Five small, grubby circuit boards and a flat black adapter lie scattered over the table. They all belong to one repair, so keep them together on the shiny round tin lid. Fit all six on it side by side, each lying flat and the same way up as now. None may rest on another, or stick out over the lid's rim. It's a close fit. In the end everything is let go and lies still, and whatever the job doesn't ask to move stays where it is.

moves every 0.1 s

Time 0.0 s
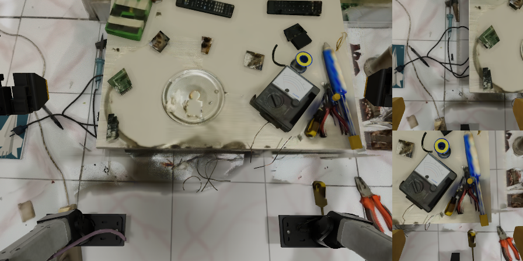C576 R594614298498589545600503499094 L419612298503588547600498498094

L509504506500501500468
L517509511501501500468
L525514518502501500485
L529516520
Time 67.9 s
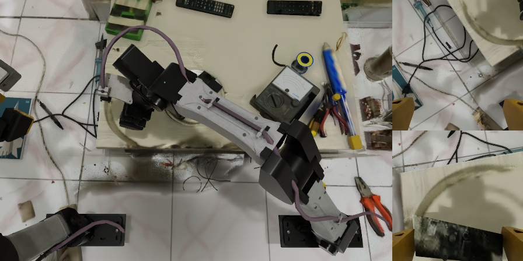C576 R459664309442581509518502598072 L409632295522592531582500443077

R534471529504518503490
R536475531504519503490
R534477527503517502490
R536477529503518502490
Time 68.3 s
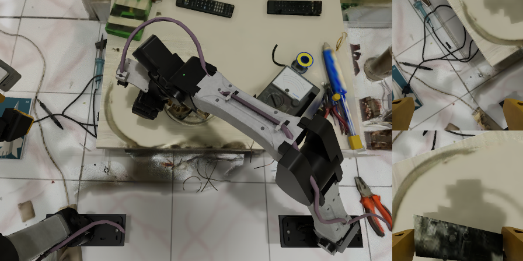C576 R468663316445581518534502594072 L409632295522592531582500443077

R537476530503518502490
R534475527504517502490
R536475529504518503490
R538475529505519503490
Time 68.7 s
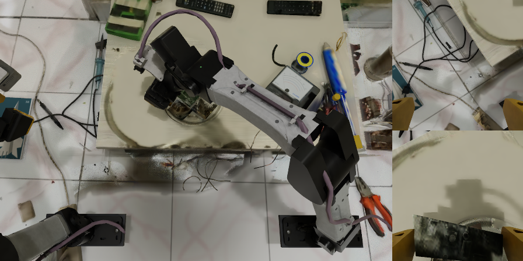C576 R478663324449582527549502587072 L409632295522592531582500443077

R536476526504517502490
R533481526504517502490
R528484523504516502490
R526488520504515502490
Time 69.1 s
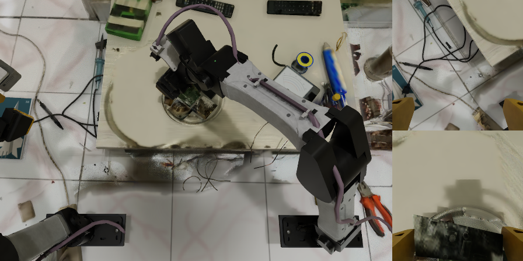C576 R486664331454582535562502579072 L409632295522592531582500443077

R524487518504514502490
R518487515504511502490
R513486512504509502490
R509486509505507502490
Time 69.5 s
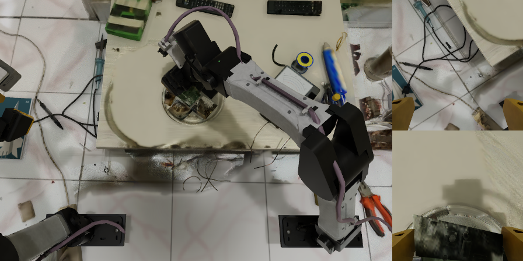C576 R490667334457581539569501573072 L409632295522592531582500443077

R509489508504506501490
R509491507503505501490
R508491508504505501490
R508494507503505500490
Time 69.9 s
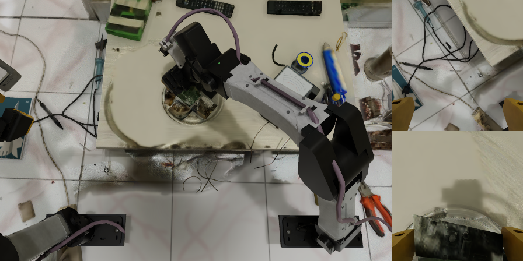C576 R490668335457581541571501571072 L409632295522592531582500443077

R509494506503504500490
R508493506503504500490
R508493505502503500490
R507491505502503500490
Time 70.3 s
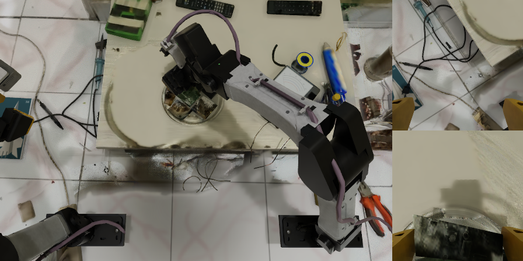C576 R491668335458580542572501570072 L409632295522592531582500443077

R507491505502502500490
R507491505502502500490
R506491505502502500490
R504491503
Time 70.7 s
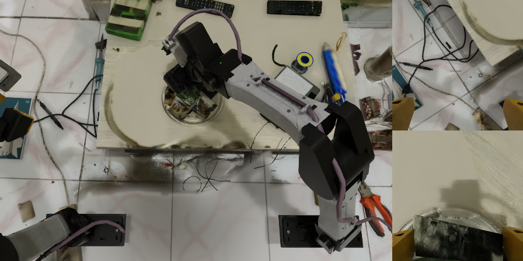C576 R492668336459580543573500569072 L409632295522592531582500443077

R502491501
R501491500
R501492500
R500494499
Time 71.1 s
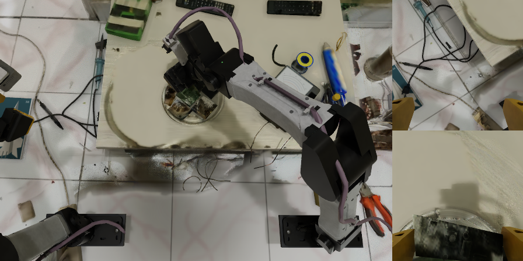C576 R492666337459580545573500568072 L409632295522592531582500443077

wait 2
R500502499
R500502500
hold
R500506501
R501510503
R501516503
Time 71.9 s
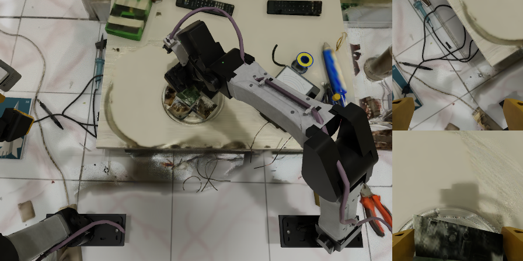C576 R493667337459579545573500568072 L409632295522592531582500443077

R500520504
R499520502
R499522501
R499523501
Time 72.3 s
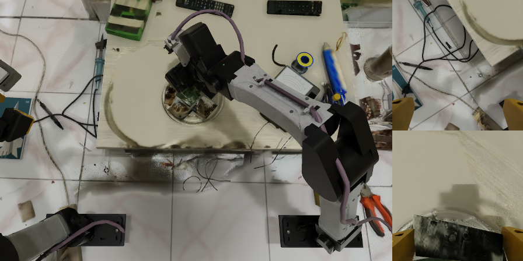C576 R493668338458578546574499568072 L409632295522592531582500443077

R499526500
R499528500
R499528500
R499530500497499498490
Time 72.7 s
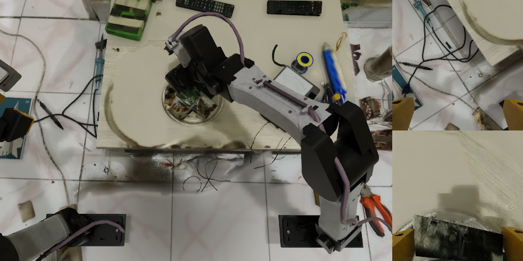C576 R492669338457577547574499568072 L409632295522592531582500443077

R500532500497499498490
R500531499497499497490
R500530499496499497490
R499527499497499497490
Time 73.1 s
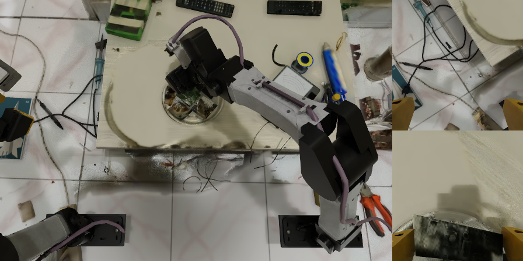C576 R493671338457577547574499568072 L409632295522592531582500443077

R499526499497499497490
R499525499497499498490
R499525499497499498490
R500522498497499498490
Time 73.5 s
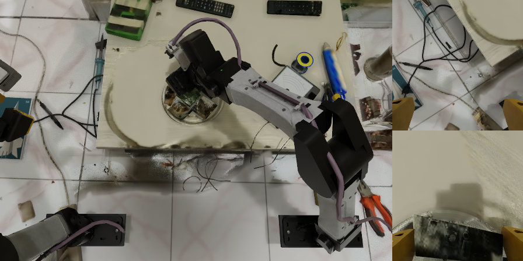C576 R493675338458579546574499568072 L409632295522592531582500443077

R500513499
R499503500
hold
hold
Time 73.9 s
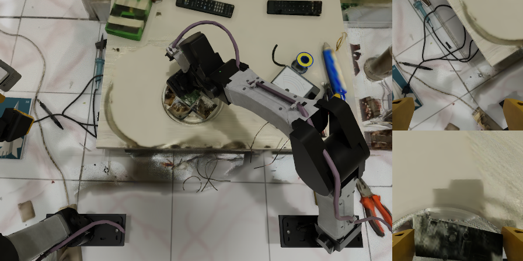C576 R493677338459579545574500568072 L409632295522592531582500443077

R500501500500499500521
R500501500500499499521
R500501500500500499517
hold
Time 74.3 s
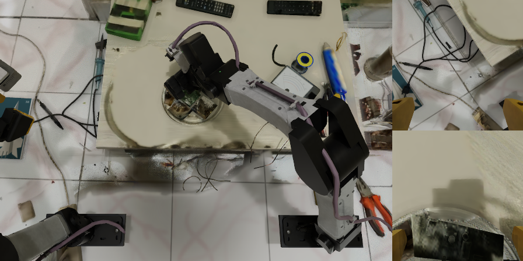C576 R493677338459579545573499568092 L409632295522592531582500443077

hold
R500498500
R498488503501500501500
R496479505503501503500
R496467506504501503500
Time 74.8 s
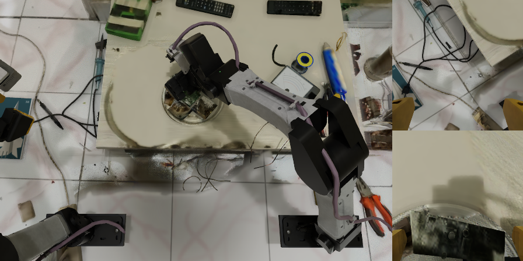C576 R493678337460581544573499568092 L409632295522592531582500443077

R495456506504501504500
R499438500505500504500
R502422494506500505500
R500426497507500506500
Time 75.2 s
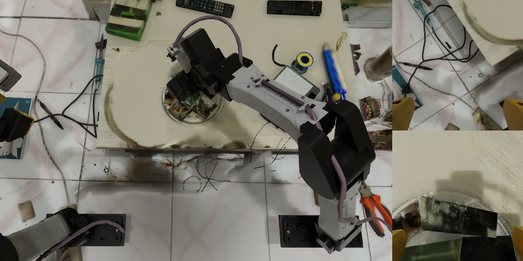C576 R496671334463583541573500568092 L409632295522592531582500443077

R502430493509501508500
R509444482507500506500
R514457474504500504500
R518465469502500503500
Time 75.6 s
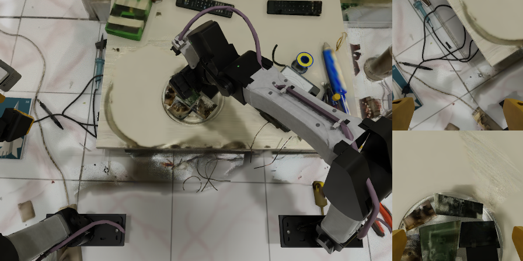C576 R499659330459580545573499568092 L409632295522592531582500443077

R521472465
R522475465501501502500
R522473465502501502500
R522473464502501502500
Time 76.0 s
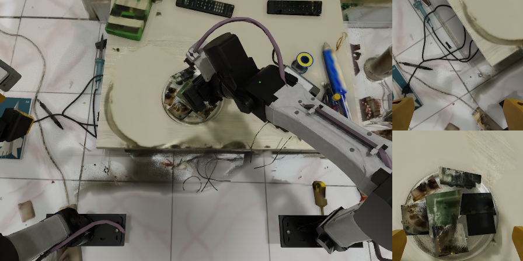C576 R507655320460581543573499568092 L409632295522592531582500443077

R520475465502501502500
R519476467502502502500
R518478469502502502500
R517480472502502502500
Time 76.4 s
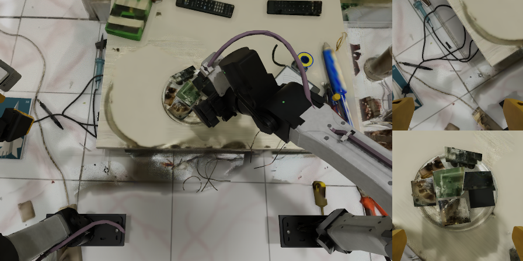C576 R514651310460581543573500568092 L409632295522592531582500443077

R514482477502502502500
R510485483
R508487485
R508487485
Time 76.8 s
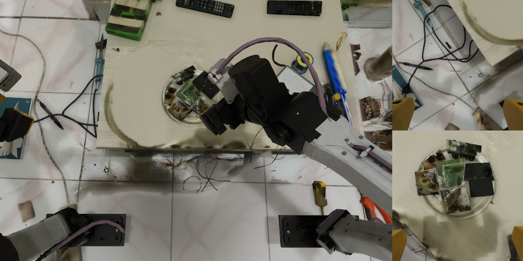C576 R517649305460581543574500568092 L409632295522592531582500443077

R508487486
R507486487
R506487488
R506488488
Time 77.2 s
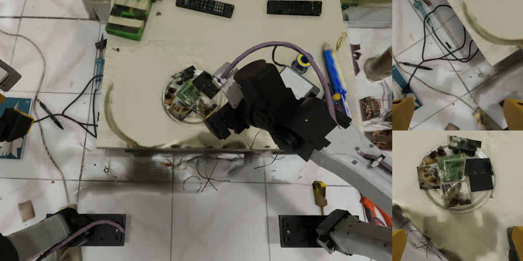C576 R519647302460581543574500568092 L409632295522592531582500443077

R506488488
R505489490
R503489492
R502491494
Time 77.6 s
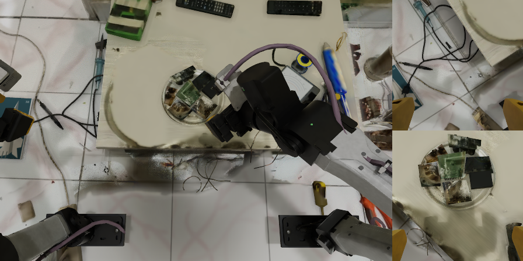C576 R520646301460581543574500568092 L409632295522592531582500443077

R502492494
R502492494
R502491494
R501492496
R501496498
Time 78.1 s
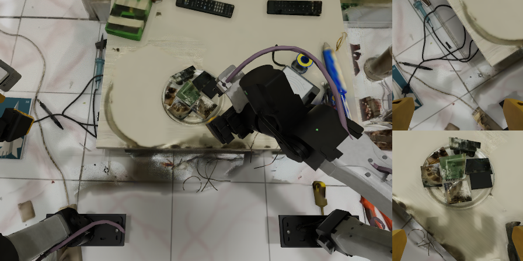C576 R520644300460580545574500567092 L409632295522592531582500443077

hold
hold
hold
hold
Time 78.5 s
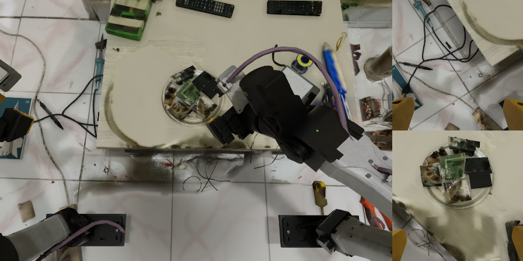C576 R520644300460580545575500567092 L409632295522592531582500443077

hold
hold
hold
hold
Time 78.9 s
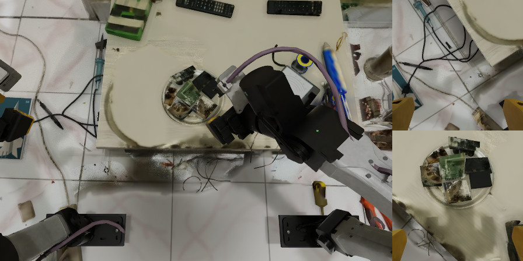C576 R520644300460580545575500567092 L409632295522592531582500443077

hold
hold
hold
hold
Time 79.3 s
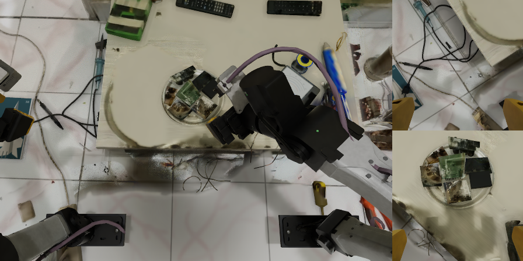C576 R520644300460580545575500567092 L409632295522592531582500443077

hold
hold
hold
hold
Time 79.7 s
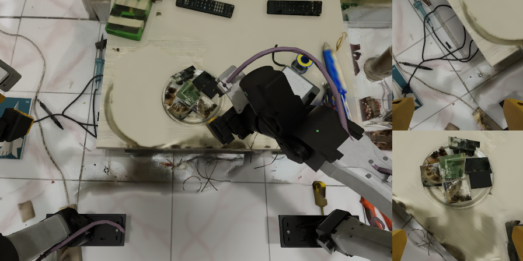C576 R520644300460580545575500567092 L409632295522592531582500443077

done
